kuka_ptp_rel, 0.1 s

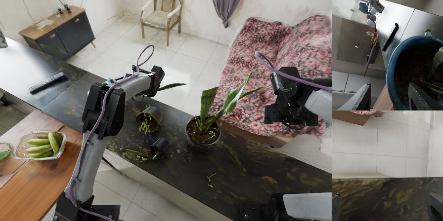R joints 0 82 66 -62 34 15, 281 -401 190, 18 -55 -81, -36 -81 47, 89. L joints -24 144 119 -56 -79 -13, 522 256 147, 43 88 -19, 26 -32 -91, 37. Camera -42 41 692, 59 0 -80, -1 -100 0

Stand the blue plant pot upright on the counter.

R: PTP_REL {A1 -0.01, A2 -0.01, A3 -0.01, A4 -0.01, A5 0.05, A6 0.09}
R: GRIP(89.6)
L: PTP_REL {A1 0.00, A2 0.00, A3 0.00, A4 0.00, A5 0.06, A6 0.00}
L: GRIP(35.7)
